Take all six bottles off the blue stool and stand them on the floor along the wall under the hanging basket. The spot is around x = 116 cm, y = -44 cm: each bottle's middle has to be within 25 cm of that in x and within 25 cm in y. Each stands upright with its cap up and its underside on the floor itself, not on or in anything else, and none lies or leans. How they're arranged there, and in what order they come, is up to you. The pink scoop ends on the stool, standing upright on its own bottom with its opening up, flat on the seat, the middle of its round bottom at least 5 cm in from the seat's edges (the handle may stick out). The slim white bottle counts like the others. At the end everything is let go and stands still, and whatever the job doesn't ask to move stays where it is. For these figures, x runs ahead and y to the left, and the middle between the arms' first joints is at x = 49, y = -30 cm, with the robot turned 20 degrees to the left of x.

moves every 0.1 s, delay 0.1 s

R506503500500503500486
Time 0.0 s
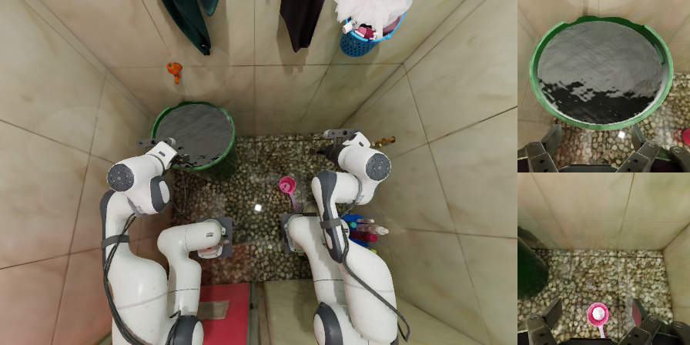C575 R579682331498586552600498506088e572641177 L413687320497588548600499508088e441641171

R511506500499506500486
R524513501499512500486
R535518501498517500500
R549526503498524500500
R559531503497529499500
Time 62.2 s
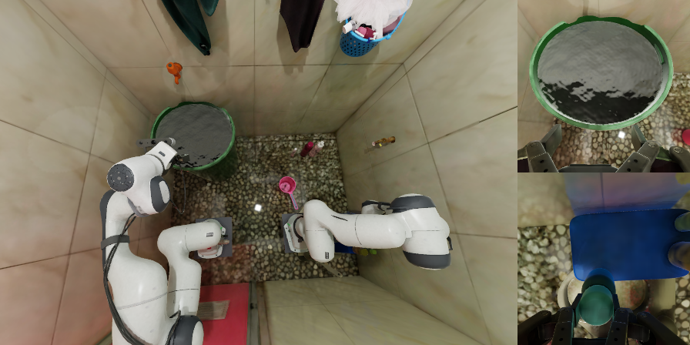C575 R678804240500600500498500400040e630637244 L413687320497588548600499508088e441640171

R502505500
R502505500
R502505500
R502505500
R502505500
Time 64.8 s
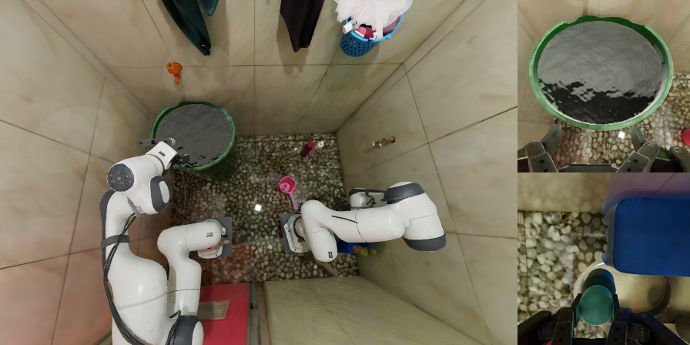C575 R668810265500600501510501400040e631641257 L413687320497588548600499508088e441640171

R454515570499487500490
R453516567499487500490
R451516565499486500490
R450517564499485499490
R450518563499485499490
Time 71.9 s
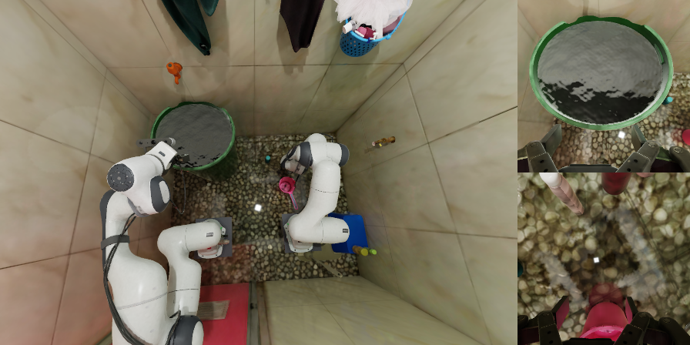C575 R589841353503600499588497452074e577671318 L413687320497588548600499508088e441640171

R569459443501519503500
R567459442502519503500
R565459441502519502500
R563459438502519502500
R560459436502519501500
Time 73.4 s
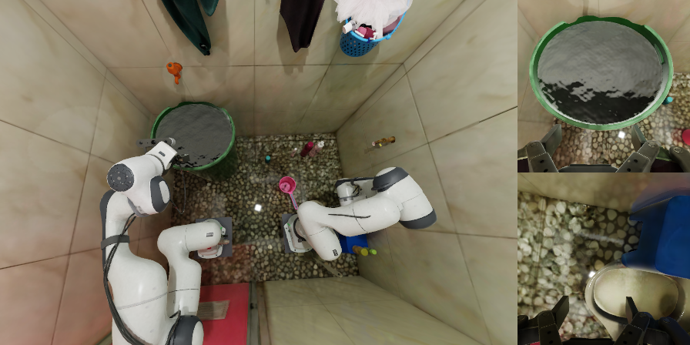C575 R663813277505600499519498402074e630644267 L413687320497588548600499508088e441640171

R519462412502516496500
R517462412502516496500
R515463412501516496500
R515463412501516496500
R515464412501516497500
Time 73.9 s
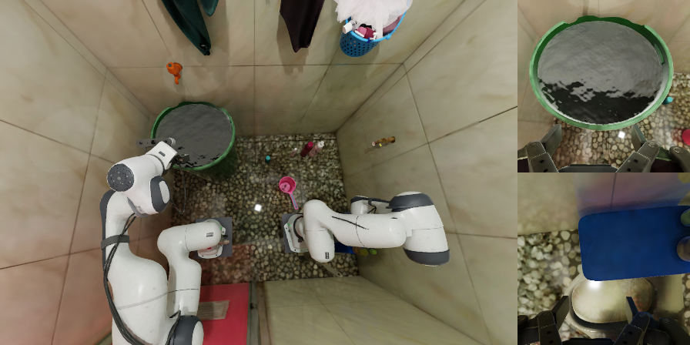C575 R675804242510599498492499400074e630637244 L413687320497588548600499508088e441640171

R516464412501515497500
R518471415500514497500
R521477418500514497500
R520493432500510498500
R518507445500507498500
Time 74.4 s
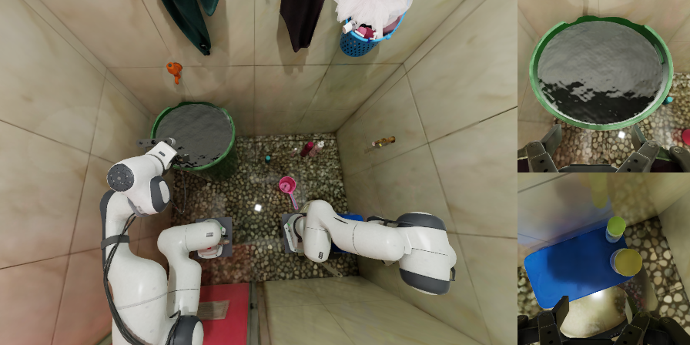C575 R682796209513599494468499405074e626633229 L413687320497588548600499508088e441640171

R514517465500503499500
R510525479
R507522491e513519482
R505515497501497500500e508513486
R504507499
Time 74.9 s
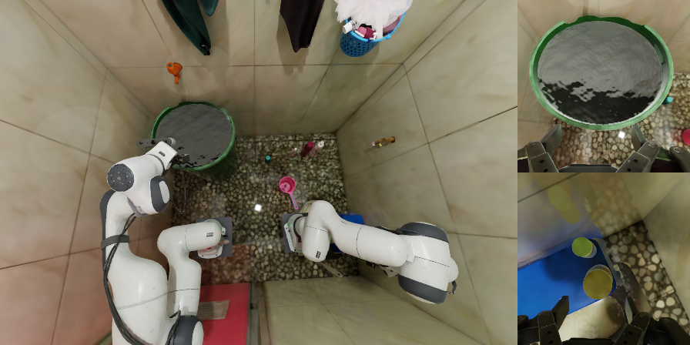C575 R686800196513599493462499408074e628638222 L413687320497588548600499508088e441640171

R503501500
R504498502501498498500
R503498503501498498500
R502498502
hold
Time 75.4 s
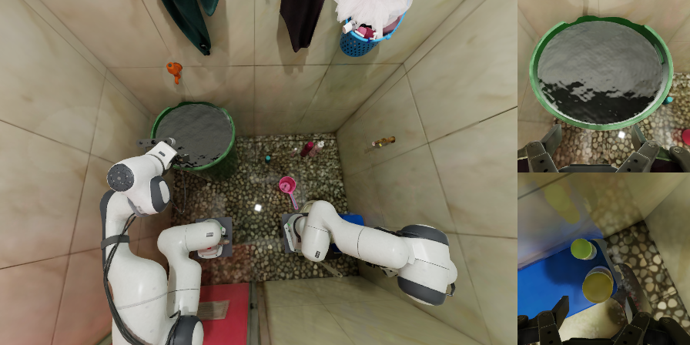C575 R687801196513599494461500408074e629639220 L413687320497588548600499508088e441640171

hold
hold
hold
R498500501
R498500501
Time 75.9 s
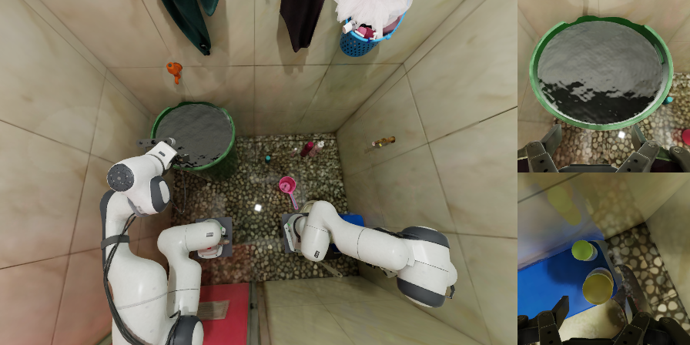C575 R687801196514599495463500407074e629639219 L413687320497588548600499508088e441640171

R498500501
R498500501
hold
hold
hold
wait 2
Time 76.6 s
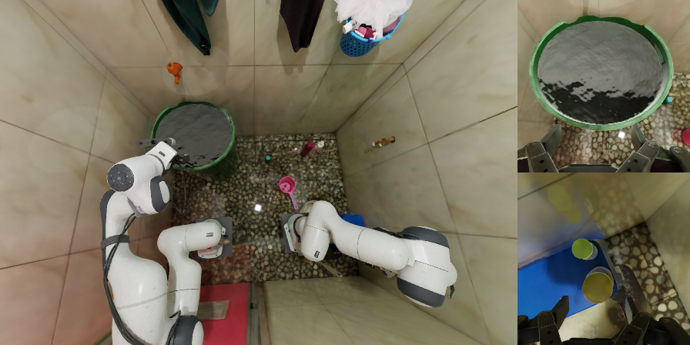C575 R687801196514599494463500407074e629640219 L413687320497588548600499508088e441640171

hold
R503507500
R505516500
R507529500
R509541498
R510543497
R512541495
R511529495
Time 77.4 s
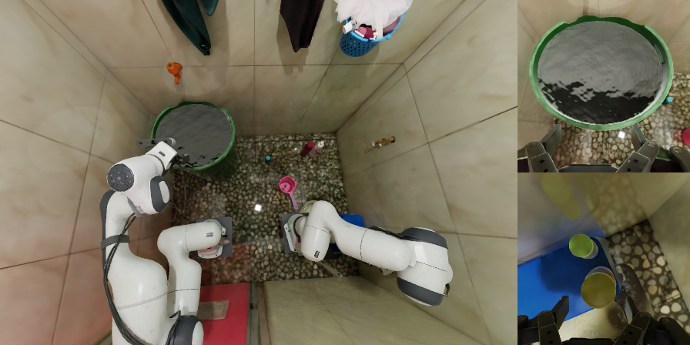C575 R687809197514599494463500407074e633645218 L413687320497588548600499508088e441640171

R510518495
R509509495
R508505496
R507504496
R505504497
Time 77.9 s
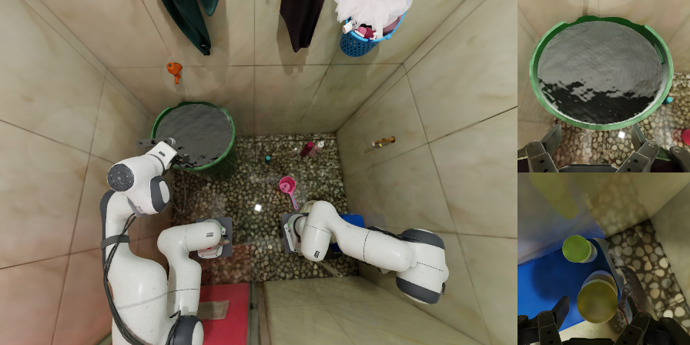C575 R688814196514599494463499407074e636650217 L413687320497588548600499508088e441640171

R502505498500500500460
R500505500500500501460
R500503501500500501460
R500501501500499500460
R499500501500499500460
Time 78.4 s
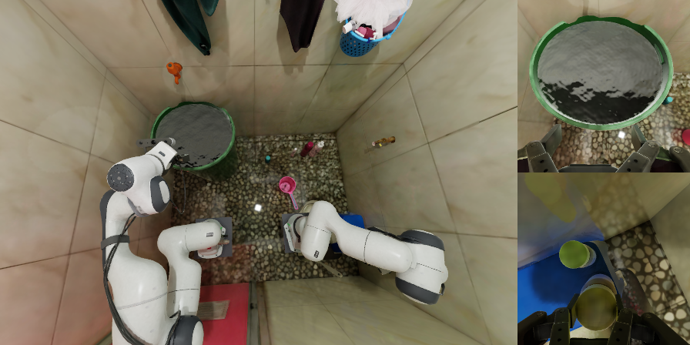C575 R690815195514599494463500407047e637651216 L413687320497588548600499508088e441640171

R499500501500499500460
R498493501500500500460
R497486500
R494474500
R490462499
R489456499
R486454499
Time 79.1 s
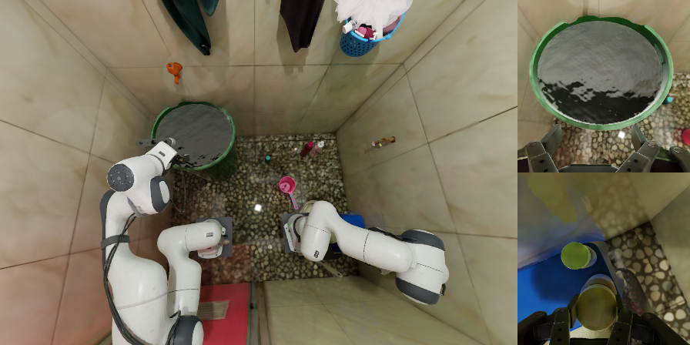C575 R690813195515599494463500407047e636650216 L413687320497588548600499508088e441640171

R485461499
R486471499
R487479498
R489484498
R490486497
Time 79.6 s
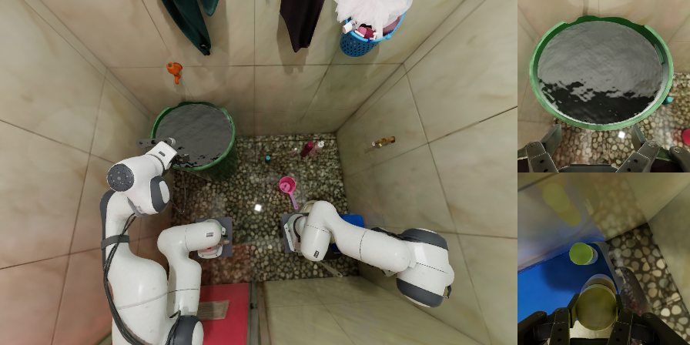C575 R689806196515599495463501407047e632643218 L413687320497588548600499508088e441640171

R491485497
R492485497
R495487499
R497491500
R499496501
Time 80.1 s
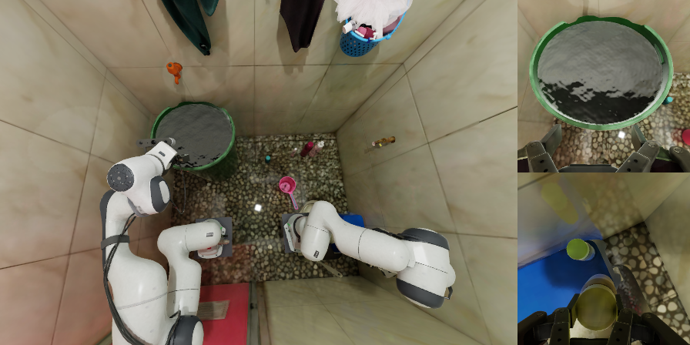C575 R686803195514599494463500407047e630641218 L413687320497588548600499508088e441640171

hold
R502503500
R502504500
R503504500
R503504500
R503504500
R503504500
R503504500
R503504500
R502504508500498500490
R501503515
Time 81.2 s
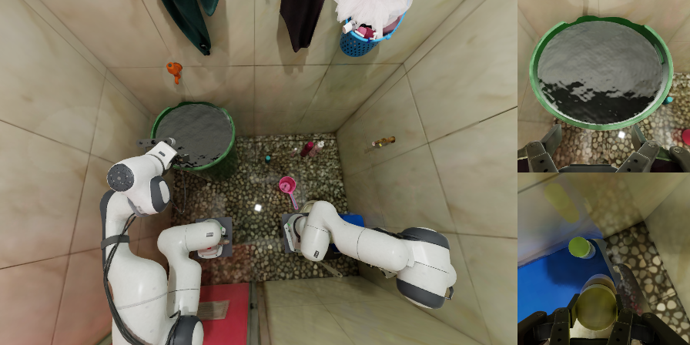C575 R686802195514599494463500407047e629639219 L413687320497588548600499508088e441640171

R499502532500495500490
R496501547500493500490
R491500566500491499490
R487498579499490499490
R484497587500490499490
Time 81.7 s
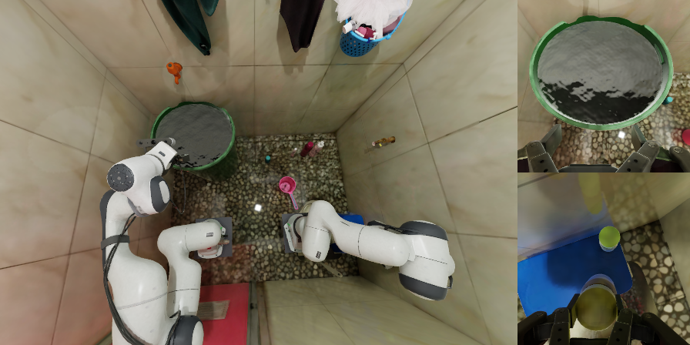C575 R686803209513599496473500404047e631640225 L413687320497588548600499508088e441640171

R483495590500491499490
R482493589500491498490
R481492587500491498490
R477492585500491498490
R474493583500491498490
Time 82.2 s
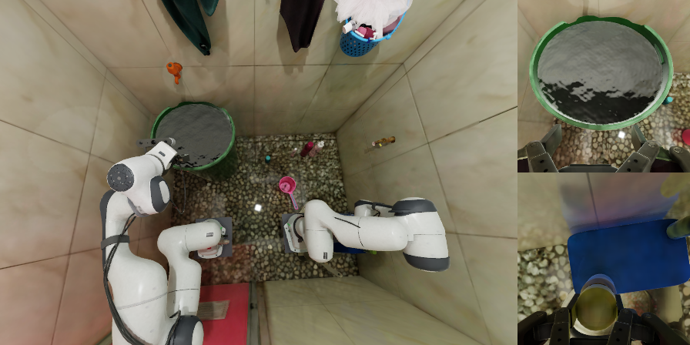C575 R681805243514599498491500400047e633640243 L413687320497588548600499508088e441640171

R470495581500490498490
R468497579500490498490
R464500577500489499490
R462503575500489499490
R458507572500489499490
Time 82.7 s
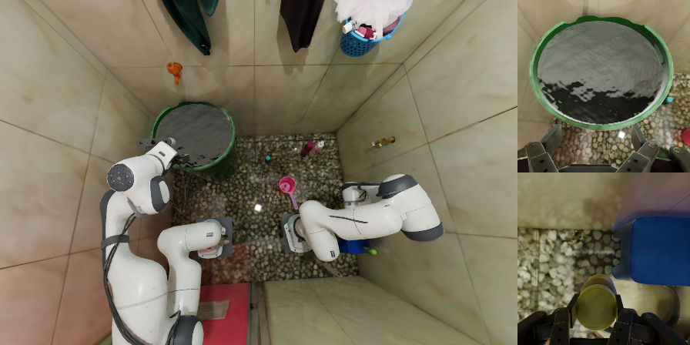C575 R671806276514599501510500400047e628640263 L413687320497588548600499508088e441640171

R456511570500489498490
R452515567500489498490
R451517565500488498490
R449520564501488498490
R449521563501488498490
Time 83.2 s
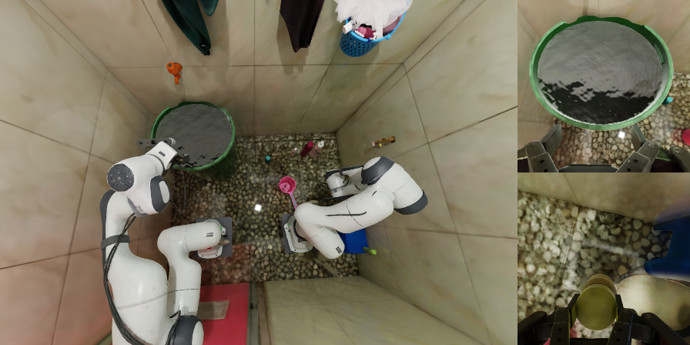C575 R653810303513599504530499405047e620643282 L413687320497588548600499508088e441640171

R447523560501489499490
R445524558501489499490
R442525555501489498490
R440526554501488498490
R438527552501488498490
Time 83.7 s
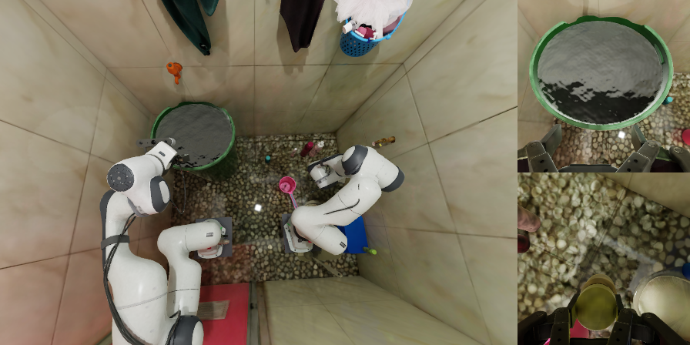C575 R631818325512599507550500413047e609651299 L413687320497588548600499508088e441640171

R438528551501488498490
R439527551501489498490
R439527551501489498490
R440528551501489499490
R441528551500488499490
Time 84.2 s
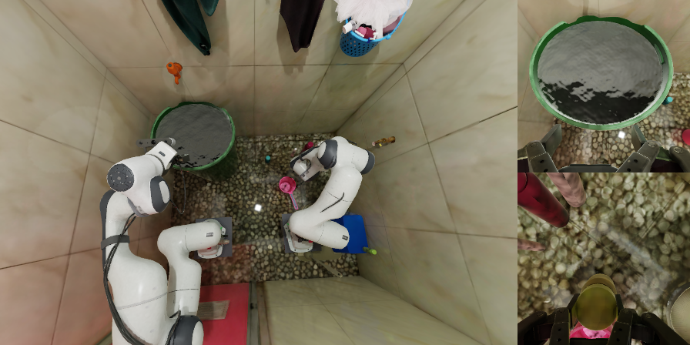C575 R605827345511599510567500426047e591661312 L413687320497588548600499508088e441640171

R442529551500488499490
R443529551500488499490
R442529551501488499490
R442529552501489499490
R442530552501489499490
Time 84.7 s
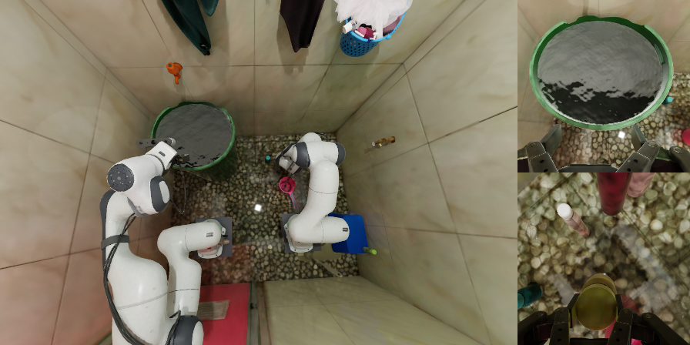C575 R580836364508599512582500443047e568671318 L413687320497588548600499508088e441640171

R442531553501489499490
R447532549501490499490
R453533545501491499490
R467541535501494499490
R479549527501496499490
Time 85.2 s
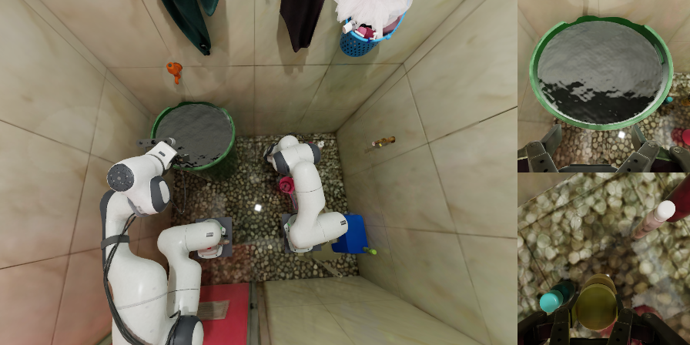C575 R557845381505599513591501458047e549684318 L413687320497588548600499508088e441640171

R493554517
R502555511
R506546507
R505535506500503499490
R503524506500503500490
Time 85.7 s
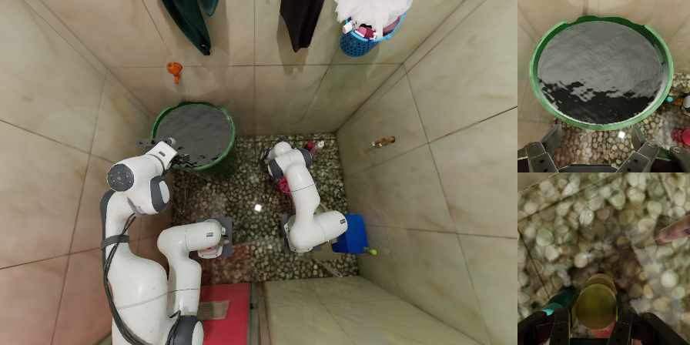C575 R553862385506599514593500463047e545701317 L413687320497588548600499508088e441640171

R502517506500503500490e508519499
R502510505500504500490e507511500
R503507502500504500490
R505505501500504501490
R505503501500504501490
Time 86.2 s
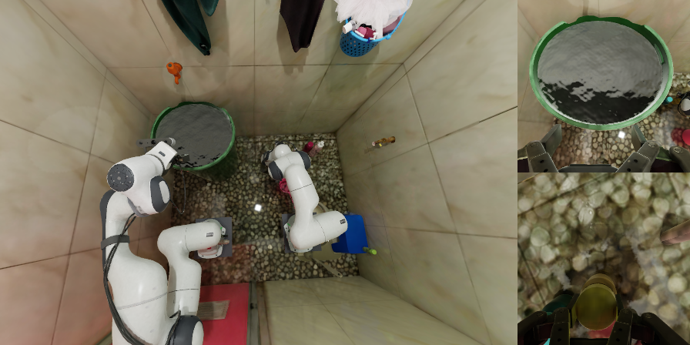C575 R552867386507599514593499464047e546707316 L413687320497588548600499508088e441640171

R505503501500504501490
R504503501500504501490
R503503500500504501490
R502503499
R500502499
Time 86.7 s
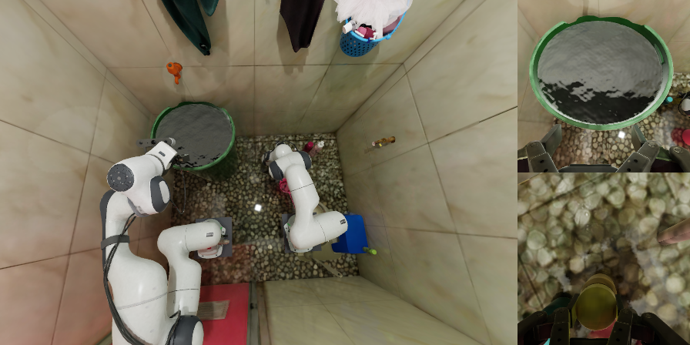C575 R554867387507599514592499461047e547708317 L413687320497588548600499508088e441640171

R498501499
R496500500
R497500499
R498500499
hold
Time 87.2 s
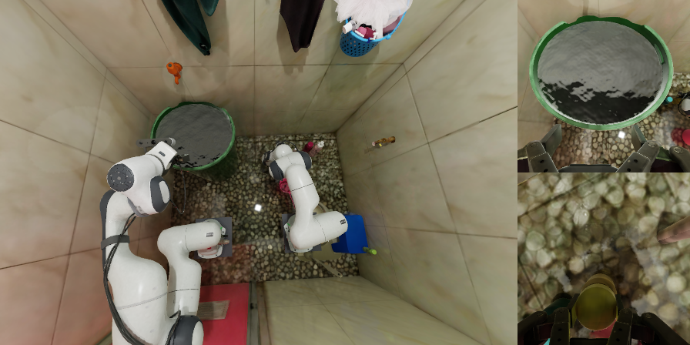C575 R553867387507599514592500460047e547708317 L413687320497588548600499508088e441640171

hold
hold
R500500499500499500522
R500500499500499500522
R500500499500499500522
R500500499500500500518
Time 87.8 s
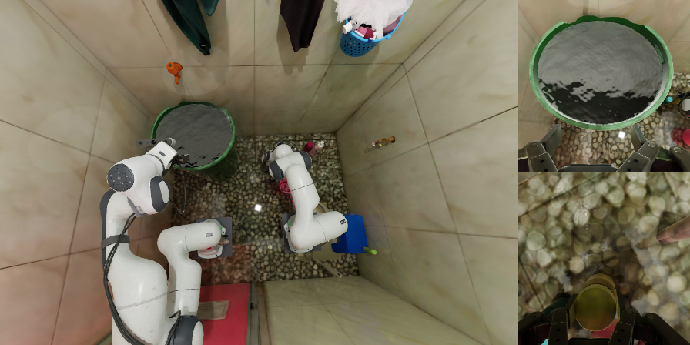C575 R553867387506599514592500460058e548708317 L413687320497588548600499508088e441640171

R501491499500500500505
R501482499
R502464496
R504447492
R514438482
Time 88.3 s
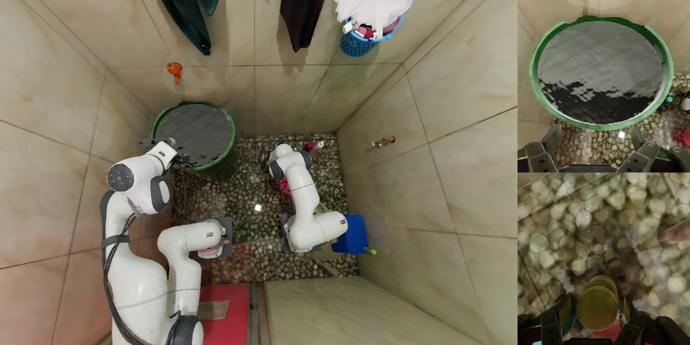C575 R553865388506599515591500460070e548706317 L413687320497588548600499508088e441640171

R524435473498501500500
R543443459497503500500
R559452450496504501500
R573460442496505501488
R581465438496506501488
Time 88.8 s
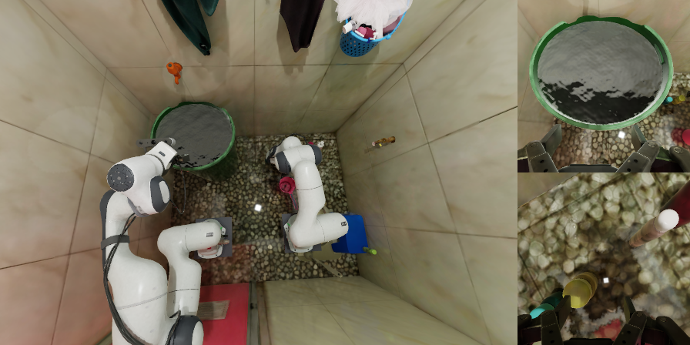C575 R565849382507599514590500456070e556688319 L413687320497588548600499508088e441640171

R583466437496506502488
R582465438496505502500
R579464439497505502500
R578463441497505502500
R576463441497506502500
